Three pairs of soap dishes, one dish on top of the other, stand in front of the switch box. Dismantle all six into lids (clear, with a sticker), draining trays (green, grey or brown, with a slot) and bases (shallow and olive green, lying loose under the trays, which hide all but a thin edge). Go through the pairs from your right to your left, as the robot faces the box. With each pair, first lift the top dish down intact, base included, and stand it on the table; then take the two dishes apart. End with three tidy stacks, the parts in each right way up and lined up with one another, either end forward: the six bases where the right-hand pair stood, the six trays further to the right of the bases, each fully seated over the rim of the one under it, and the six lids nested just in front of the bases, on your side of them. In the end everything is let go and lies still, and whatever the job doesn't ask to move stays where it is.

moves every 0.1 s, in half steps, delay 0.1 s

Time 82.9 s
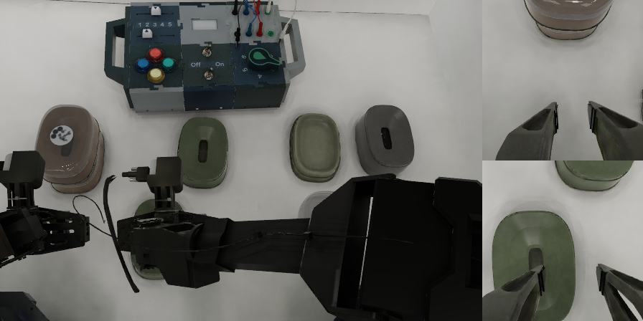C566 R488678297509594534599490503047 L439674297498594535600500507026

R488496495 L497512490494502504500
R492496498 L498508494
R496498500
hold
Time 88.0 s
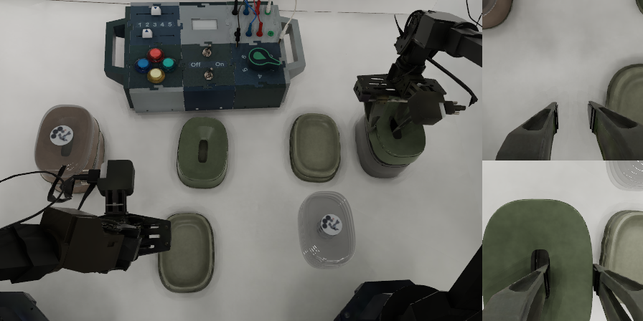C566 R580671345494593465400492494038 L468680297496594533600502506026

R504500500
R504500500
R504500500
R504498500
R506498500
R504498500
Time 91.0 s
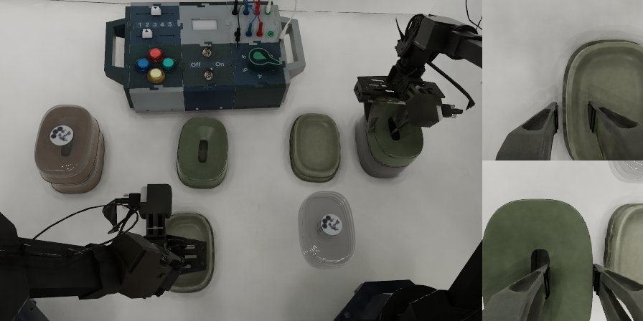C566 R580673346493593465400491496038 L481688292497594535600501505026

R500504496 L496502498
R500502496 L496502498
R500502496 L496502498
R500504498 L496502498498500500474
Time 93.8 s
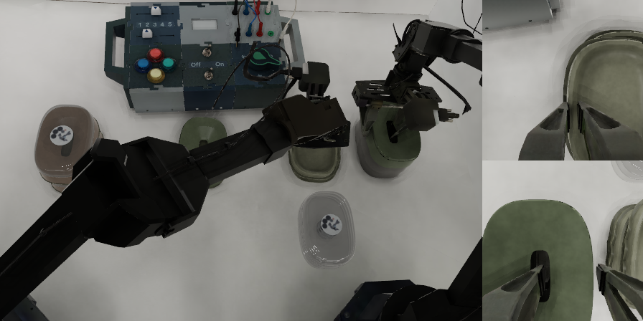C566 R580676345493593465400491496047 L541681344497595531600505496006

L517466513506502492495
L513470511504500494495
L508476508
L506480506
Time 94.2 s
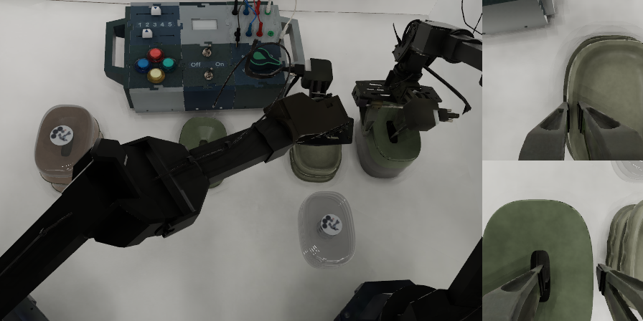C566 R580676345493593465400491496047 L542679345499595532600503496006

L504484502
L504486502
L504490502
L502492500
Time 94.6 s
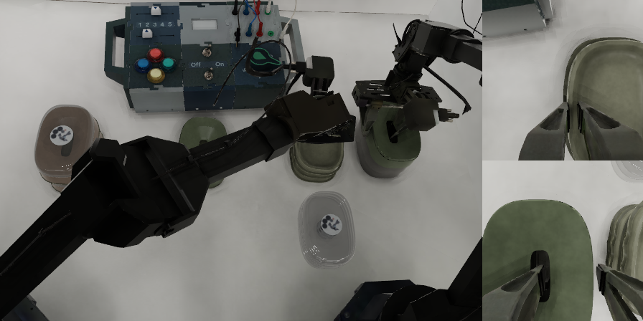C566 R580676345493593465400491496047 L543677346499595533600502496006

L500496502
hold
hold
hold
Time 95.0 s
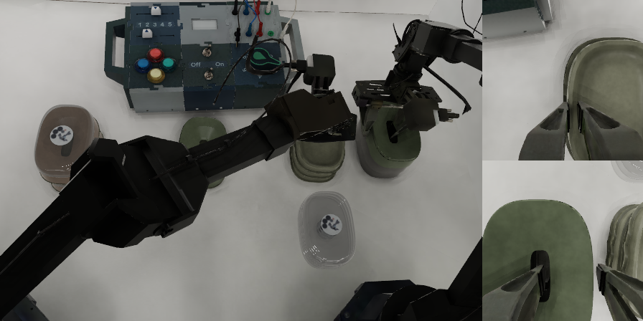C566 R580676345493593465400491496047 L543677346500594533600502496005

R500494500 L502518498
R498490502 L504536498
R500474504 L504534500
R499458510 L500534496
R499442510 L498528496
R499434510 L496528494
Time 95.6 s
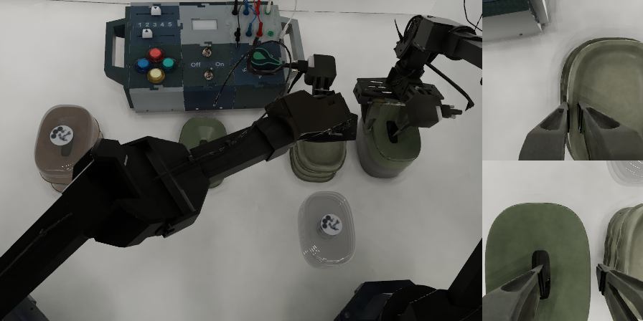C566 R580672345493593463401491496047 L544677346501594534600501495005

R498448504 L496528494
R498466498 L496530494
R498482498 L496524494
R498488498 L498512496
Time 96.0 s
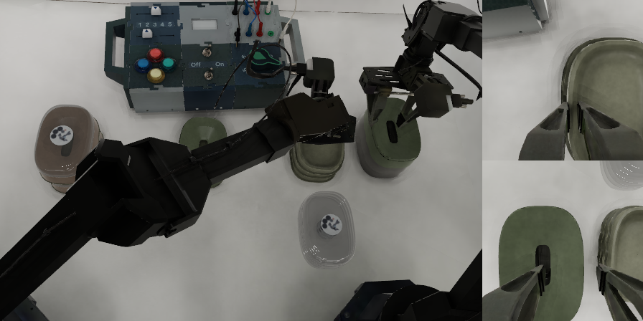C566 R580666346493593464401491496047 L543680346500594533600502496005

R498490498 L500508496500498500519
R498492496 L500508496500498502519
R498490498 L500506496500500502514
R498492496
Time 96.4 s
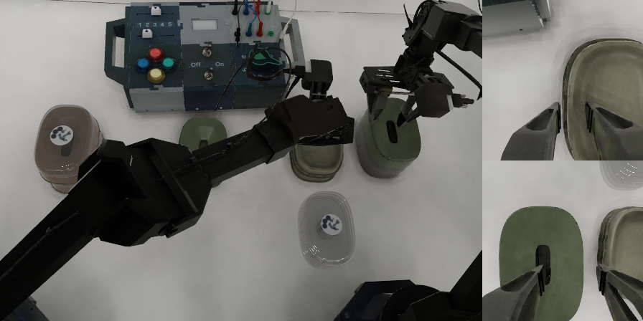C566 R580666346493593464400491496047 L543682346499594533600502497023

R498494498
R498496500 L504496498
L504496498
hold
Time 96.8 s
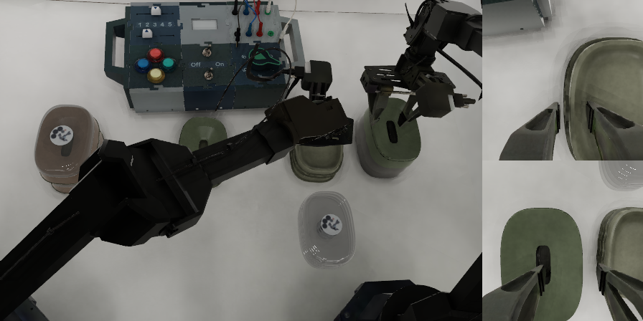C566 R580665345493593465400491496047 L543681346499594533600502497023

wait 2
L498464500
L498426502
L458404500
L422394498
R488490497500484500500 L378418496
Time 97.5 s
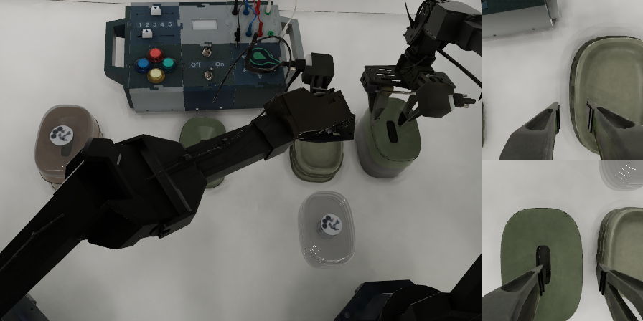C566 R580665345493593465400491496047 L538671344499594533600503495023

R474478499500468500500 L346446500
R448478495500440500500 L334468499
R428486494500422500500 L332482497
R418494492500410500500 L334490491
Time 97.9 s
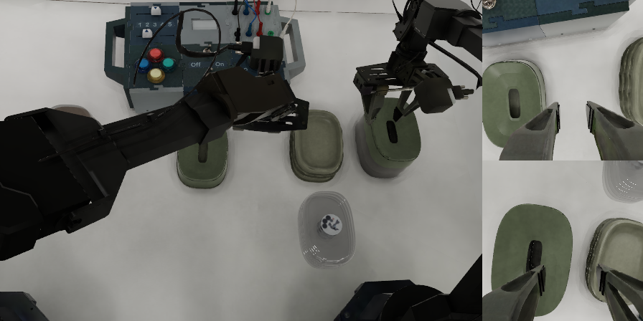C566 R574662345503593465406491468047 L512664343500594533600502496023

R416498490498408498500 L332496489
R418500490500406498500 L334498489500496500500
R418502492500406498500 L334502487
R418502492500406498500 L339506486
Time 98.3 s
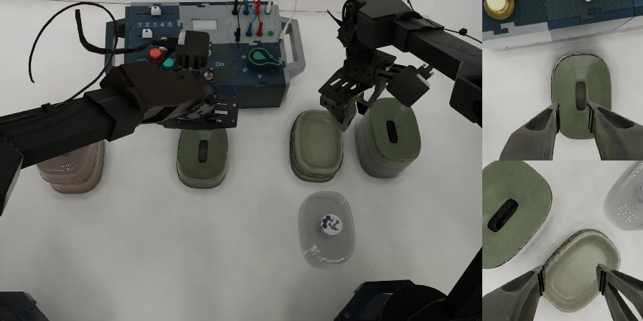C566 R559661343521593472438490422047 L485662342500594534600502496023

R418504492500406498500 L345510484
R418504494500406498500 L379518486
R418504494500406498500 L411524487
R416506494502406498500 L451520487
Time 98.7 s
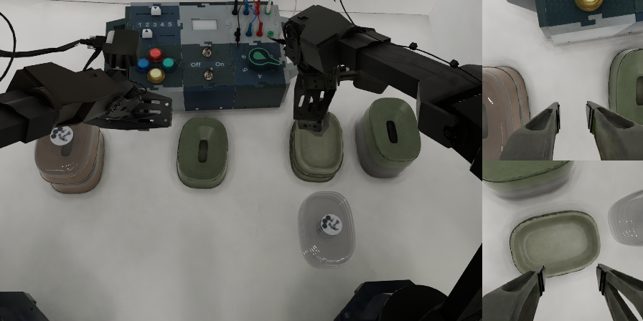C566 R545661342533593487491490401047 L464663341500594534600502496023

R416508494502406498500 L475514489
R416508494502404500500 L486510491
R416508496502404500500 L488510491
R414512496502406500500 L488510491
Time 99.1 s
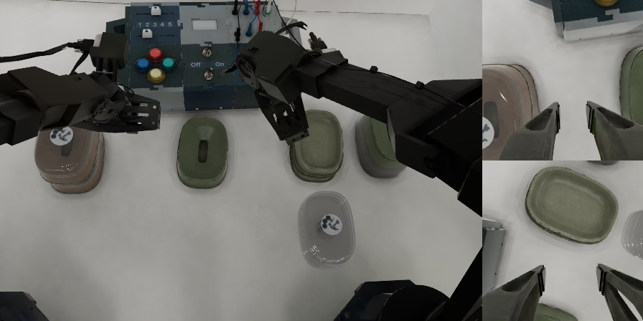C566 R529663341533594510553490416047 L462665340500594533600501496023

R414516494502406498500 L490508493
R412526491502404498500 L494504498
R412534491502406500500
R416548492500408500500
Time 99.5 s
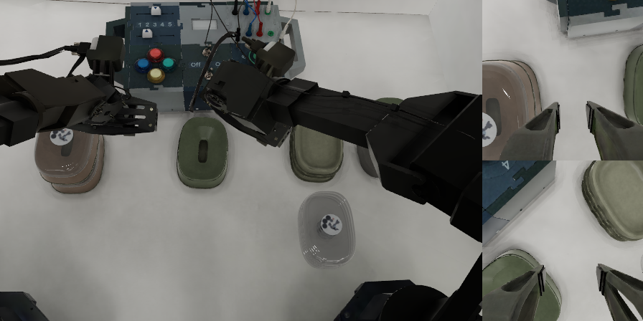C566 R516665340523594526587491452047 L461665340500594533600501497023

R420558490500412498500
R442566491500434496500
R460568490500452498500
R480550493498472498500
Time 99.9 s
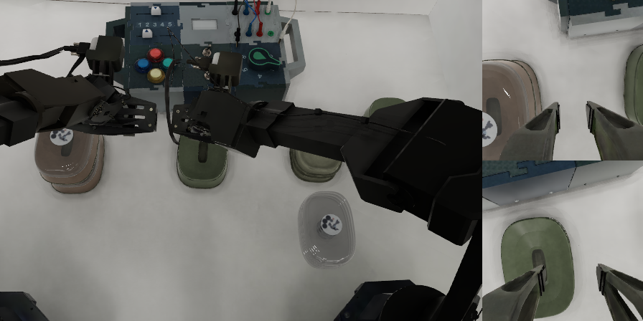C566 R505673340511594534599492491047 L461665339500595533600501497023

R492532494498486498500
R496518496498492496500
R498518494498494496500
R498516494498496496500
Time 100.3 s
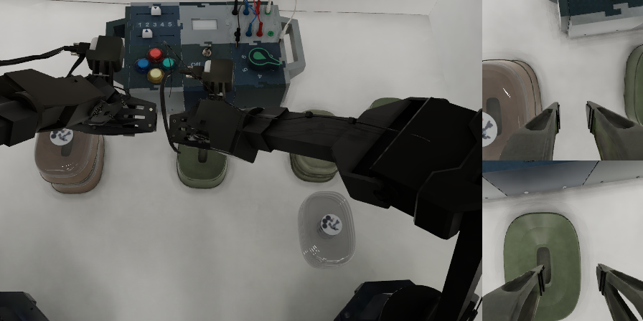C566 R504675340509594534600492496047 L461665339500595533600501497023

R496514496
R496512494
R496506498
R496502500
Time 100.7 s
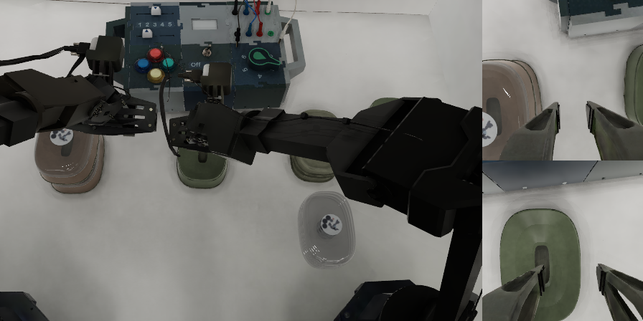C566 R504677339510594533599490497047 L461665339500595533600501497023

hold
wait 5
R498518502
R498536502
R498544502
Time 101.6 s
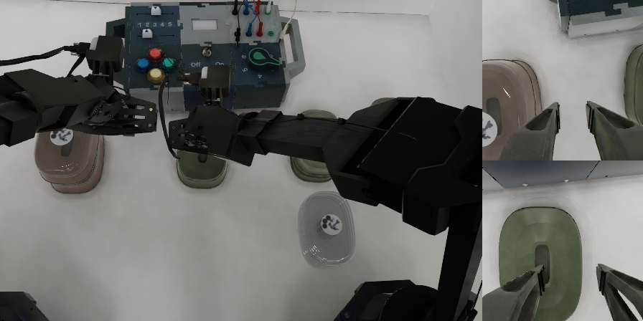C566 R504680339510594533599490498047 L461665339500595533600501497023

R498542502
R500526500
R500512500
hold
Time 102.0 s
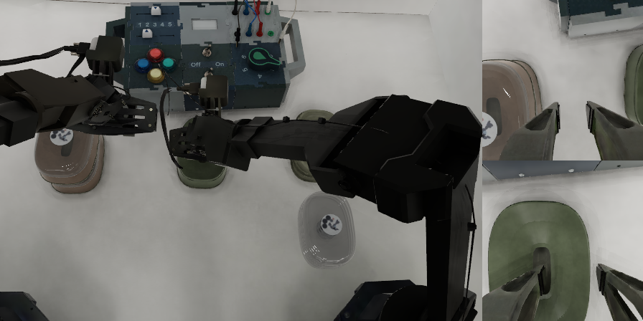C566 R504686339510594534599490499047 L461665339500595533600501497023

hold
hold
hold
R500510500
